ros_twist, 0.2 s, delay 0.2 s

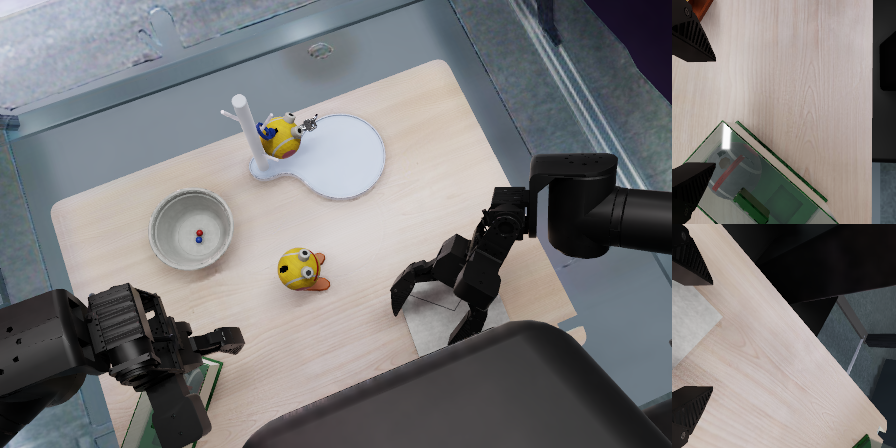R 132 -139 53, -41 52 -75, 78 63 1, 92. L 213 190 125, -8 -9 -99, -4 100 -9, 91. Camera 146 8 904, 23 -10 -97, -38 -92 0

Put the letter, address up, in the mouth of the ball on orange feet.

right_twist: {linear: {x: -0.008, y: 0.002, z: -0.001}, angular: {x: 0.00, y: 0.01, z: 0.03}}
right_gripper: {position: 0.092}
left_twist: {linear: {x: 0.047, y: -0.088, z: -0.003}, angular: {x: -0.08, y: 0.16, z: 0.66}}
left_gripper: {position: 0.092}
